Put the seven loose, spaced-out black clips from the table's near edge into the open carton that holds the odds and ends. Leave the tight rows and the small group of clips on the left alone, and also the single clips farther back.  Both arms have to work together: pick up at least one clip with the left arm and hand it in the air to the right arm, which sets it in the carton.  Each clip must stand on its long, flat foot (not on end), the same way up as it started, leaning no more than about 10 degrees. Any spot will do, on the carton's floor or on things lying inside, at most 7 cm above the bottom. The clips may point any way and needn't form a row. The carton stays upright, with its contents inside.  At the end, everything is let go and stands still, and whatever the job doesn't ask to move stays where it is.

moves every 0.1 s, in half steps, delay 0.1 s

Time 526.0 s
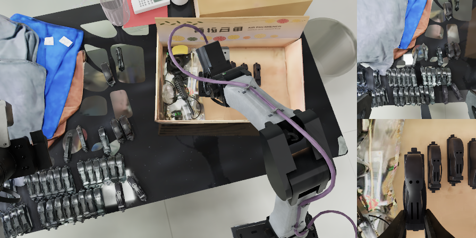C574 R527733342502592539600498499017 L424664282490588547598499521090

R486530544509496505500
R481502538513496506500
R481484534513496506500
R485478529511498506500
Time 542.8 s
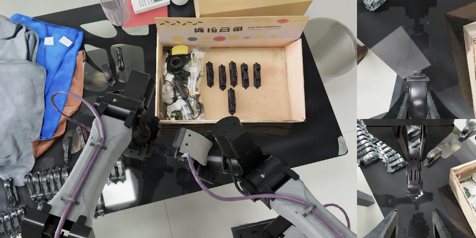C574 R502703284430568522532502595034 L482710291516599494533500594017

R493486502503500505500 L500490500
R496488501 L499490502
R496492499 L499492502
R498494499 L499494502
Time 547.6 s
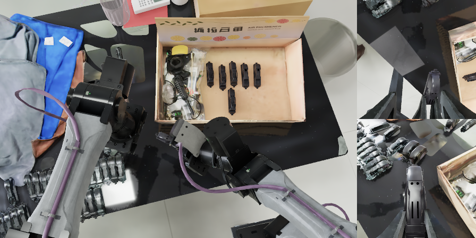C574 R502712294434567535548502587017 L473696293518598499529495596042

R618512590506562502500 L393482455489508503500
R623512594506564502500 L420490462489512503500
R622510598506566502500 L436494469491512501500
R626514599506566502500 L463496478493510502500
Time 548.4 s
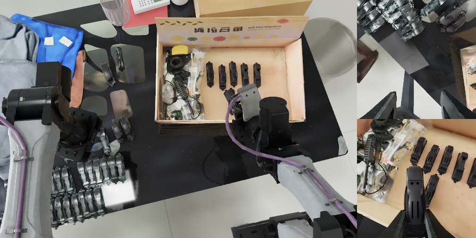C574 R541723320472569566593502537017 L453692287518598496531499595042

R630494617515568499500 L495500490
R620506618515564499500 L496502492
R611520611515558499500 L497502495
R585534596513544498500 L497502497
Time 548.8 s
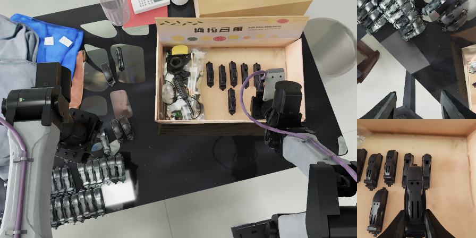C574 R560729335495570572600501505017 L453691287518598495532499595042

R564540581513532498500
R540528565513520498500
R527518555515514499500
R521496540515510499500
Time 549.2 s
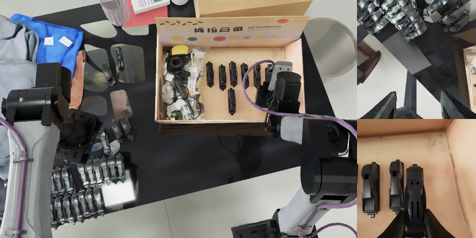C574 R567740344506570571600501491017 L453691286517598494532500595042

R517486533513506498500
R515478526511506497500
R516482522509506499500
R515486518507506498500
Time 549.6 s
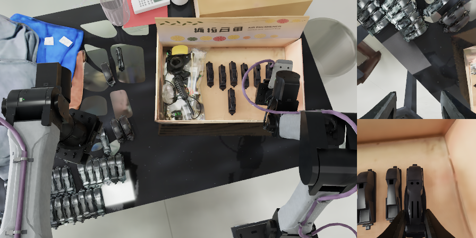C574 R568740347507568573599501490017 L453691286517598494532500595042

R513486517505506497500
R512490514505504497500
R508496509
R504502501
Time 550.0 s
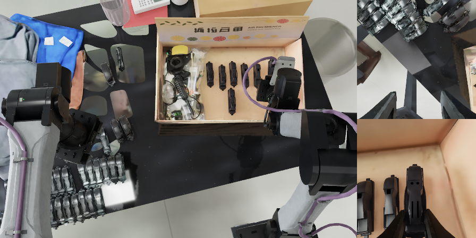C574 R569738349509565575599501488017 L453691286517598494532500595042

R501504498
hold
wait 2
R499512504
R499524508
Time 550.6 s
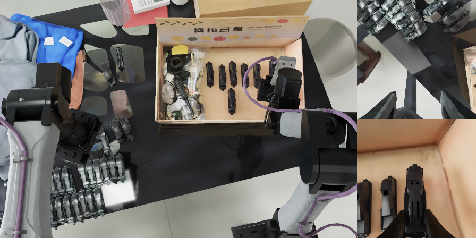C574 R570739349509565575599500487017 L453691286517598494532500595042

R501536515
R502540520
R502532521
R502524521
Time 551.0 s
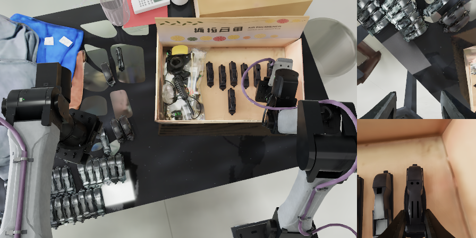C574 R570746351509567574599500487017 L453691286517598494532500595042

R503512518
R501508515
R502506507502500501514
R501504503500500500511
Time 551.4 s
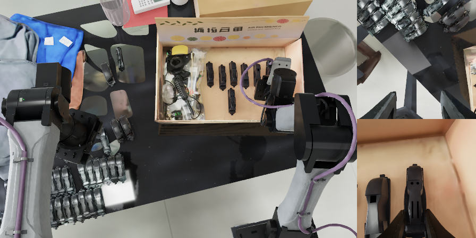C574 R570748353509566575599500487019 L453691286517598494532500595042

R500502500499500502506
R500502500
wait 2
R499484489
R498466480
R494436467
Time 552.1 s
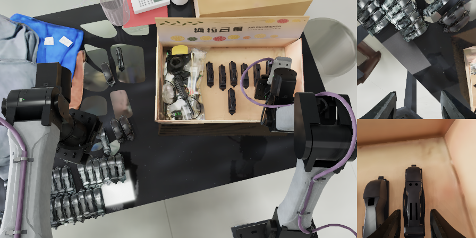C574 R571748353510565575599500487029 L453691286517598494532500595042

R493408456
R491388449
R490388440
R490410434491498501500
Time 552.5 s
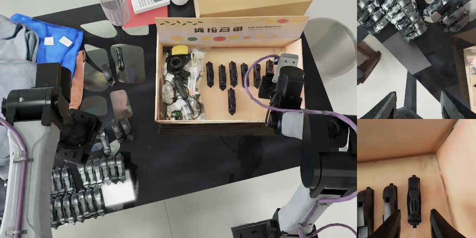C574 R570735350510563577599501487028 L453691286517598494532500595042

R488432431487498500500
R488460438483498501500
R490480440483498501500
R492500451483498501500
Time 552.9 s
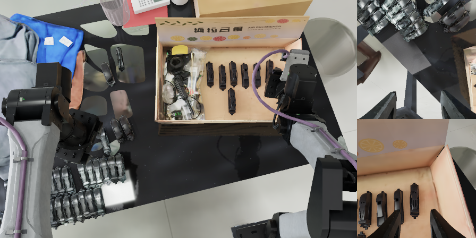C574 R570716344510560579599501487028 L453691286517598494532500595042

R495510465487498500500
R494514473489498501500
R493512477492498499500
R492508479494498500500
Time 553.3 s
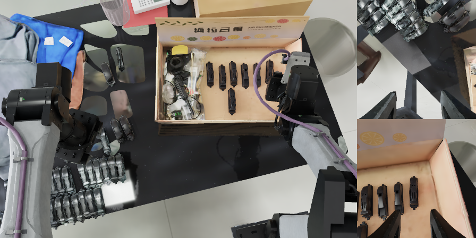C574 R570716342510564577599501487028 L453691286517598494532500595042

R493506481
R495502484
R496498492
R497498497
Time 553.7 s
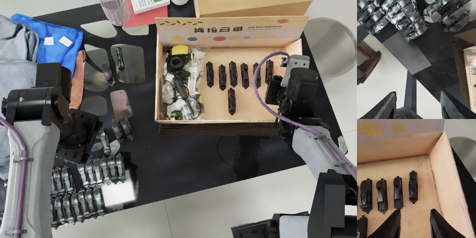C574 R570717339510565575599501487028 L453691286517598494532500595042

hold
hold
hold
hold
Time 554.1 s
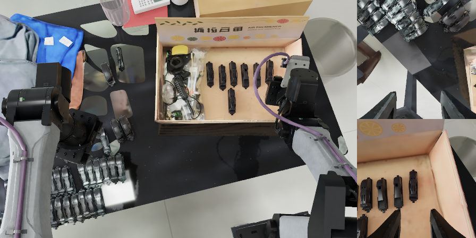C574 R570717339510566575599501487028 L453691286517598494532500595042

hold
hold
hold
hold
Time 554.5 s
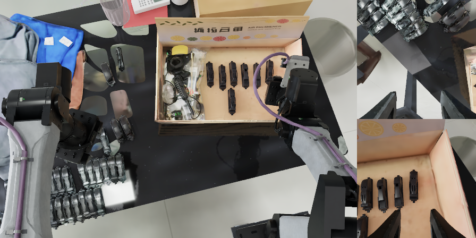C574 R570717339509566575599501487028 L453691286517598494532500595042

hold
hold
hold
hold
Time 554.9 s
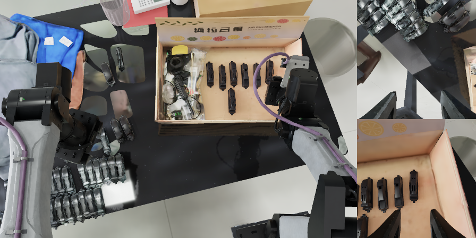C574 R570717339509566575599501487028 L453691286517598494532500595042

hold
hold
hold
hold
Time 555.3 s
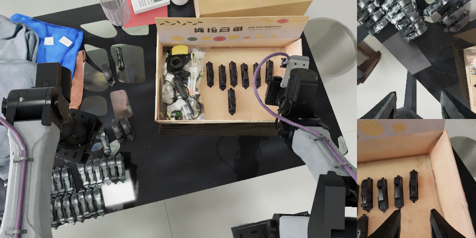C574 R570717339509566575599501487028 L453691286517598494532500595042

done
